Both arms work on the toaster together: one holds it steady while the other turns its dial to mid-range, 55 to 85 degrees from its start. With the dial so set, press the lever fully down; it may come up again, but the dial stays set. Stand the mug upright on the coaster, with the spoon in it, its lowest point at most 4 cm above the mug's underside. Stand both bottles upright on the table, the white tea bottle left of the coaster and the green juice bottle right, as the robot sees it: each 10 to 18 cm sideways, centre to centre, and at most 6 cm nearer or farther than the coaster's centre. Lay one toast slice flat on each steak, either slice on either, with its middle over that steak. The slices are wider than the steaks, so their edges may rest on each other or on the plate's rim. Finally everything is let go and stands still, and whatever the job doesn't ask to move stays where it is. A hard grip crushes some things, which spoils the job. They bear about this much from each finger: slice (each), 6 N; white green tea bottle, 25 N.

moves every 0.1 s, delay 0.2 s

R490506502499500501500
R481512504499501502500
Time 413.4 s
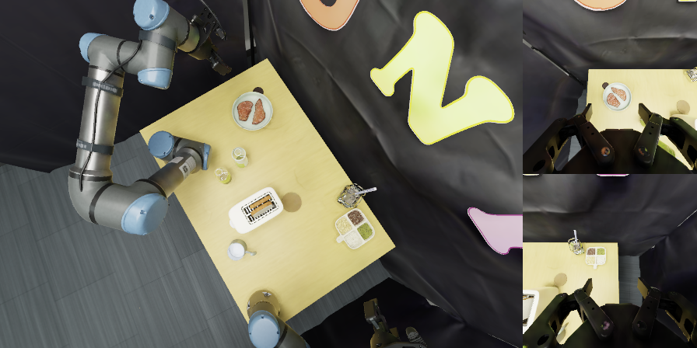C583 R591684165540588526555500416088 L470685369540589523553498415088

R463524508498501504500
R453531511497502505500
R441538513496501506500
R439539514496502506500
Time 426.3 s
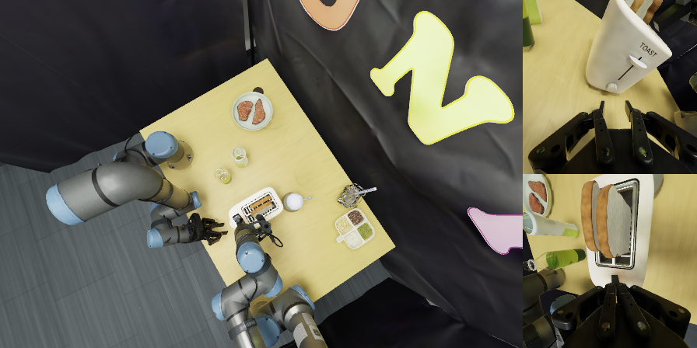C583 R480748228482594530547535419000 L459778217581558508543449426042

R500504500
R501504500
R501504499
R500500500
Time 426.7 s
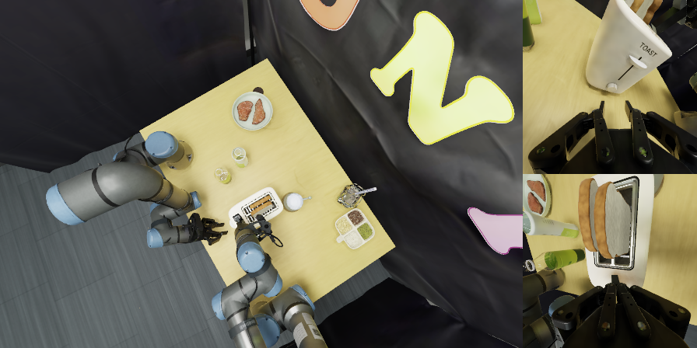C583 R480749228482594530547535419000 L459778217581558508543449426042

hold
R500499500
hold
hold
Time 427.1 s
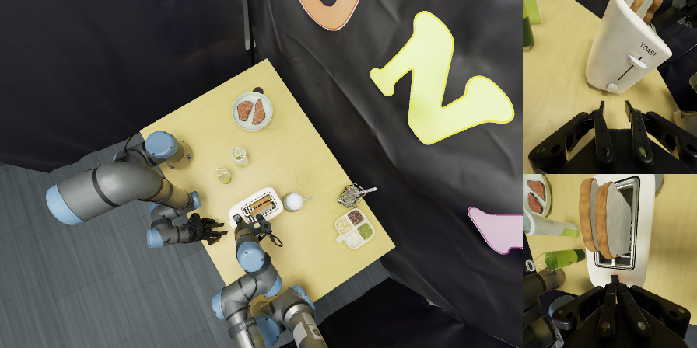C583 R480749228482594530547535419000 L459778217581558508543449426042

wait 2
R500501500 L508504504
R500502500 L516508508
R500502500 L521510511
L519509510
L516506509
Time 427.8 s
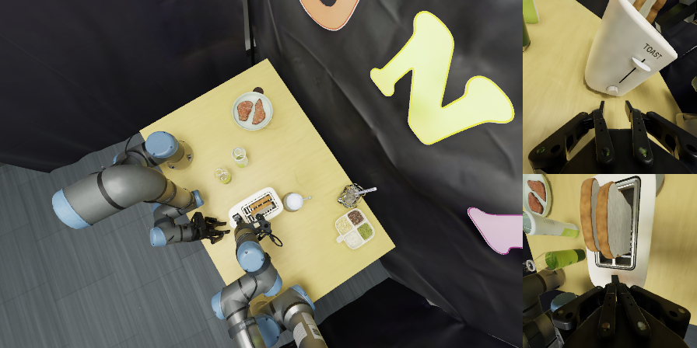C583 R480749229482594530547535419000 L463780219581558507543449426042

L513504508
L507501504
L502501502
L500501500500500500470
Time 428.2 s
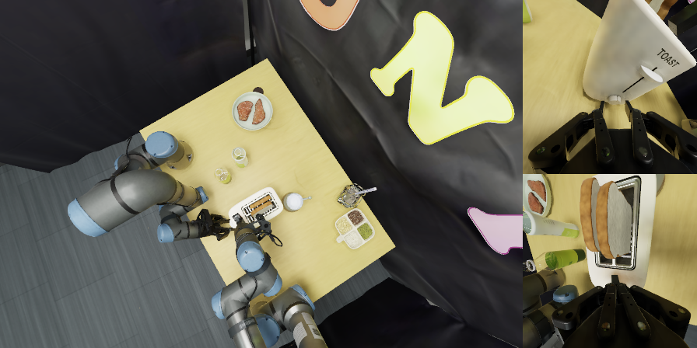C583 R480749229482594530547535419000 L468781222581558508543449426042

L500500500500500500470
L500500499500500500471
L500500499500500500487
L500500499501500500487
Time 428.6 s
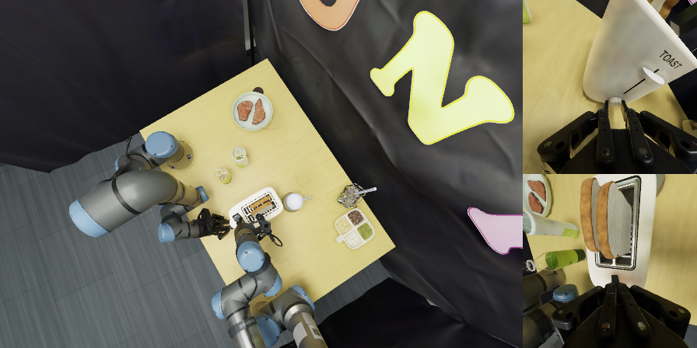C583 R480749229482594530547535419000 L469781222581558508543449426026

L500500500502500501487
L500500500504500502490
L500500500505500503490
L500500500507500504490
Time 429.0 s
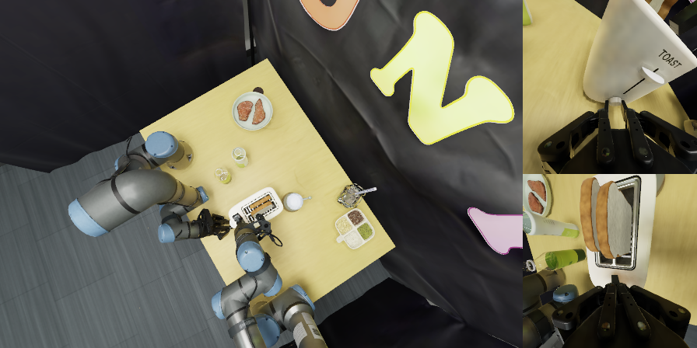C583 R480749229482594530547535419000 L469781222581558509544450425026

L500500500508500505490
L500500500509500506490
L500500500509500506490
L500500500510500506490
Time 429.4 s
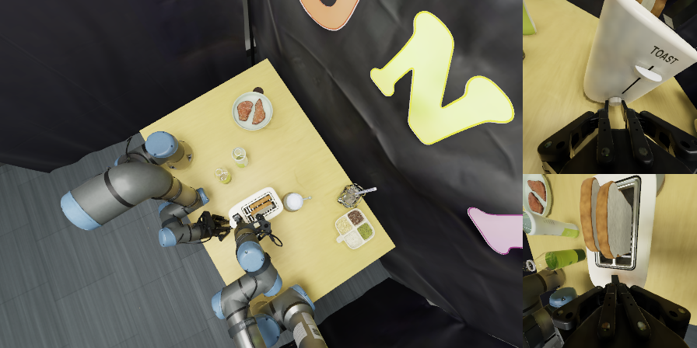C583 R480749229482594530547535419000 L469782223578561514546460421026

L500500500510500505490
L500500500510500505490
L500500500509500506490
L500500500510500506490
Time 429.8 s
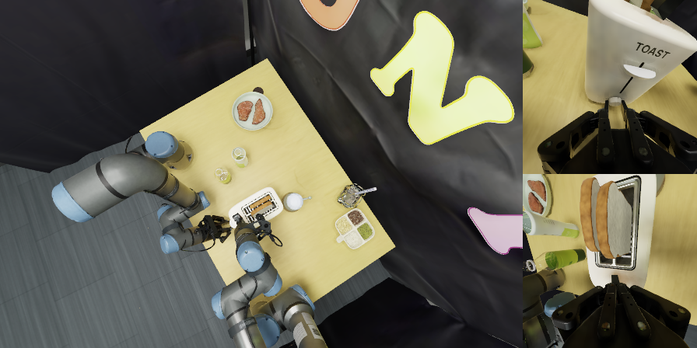C583 R480749229482594530547535419000 L469782223573564522548473417026

L500500500510500506490
L500500500510500506490
L499500500510500506490
L499500500510500507490
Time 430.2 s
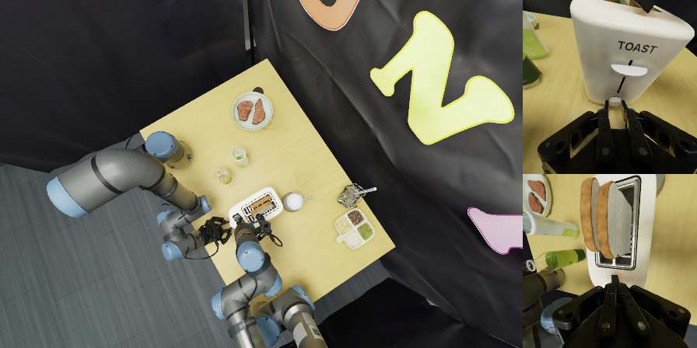C583 R480749229482594530547535419000 L468782223569566530550487414026

L500500500511500506490
L500500500511500507490
L500500500511500506490
L500500500511500507490
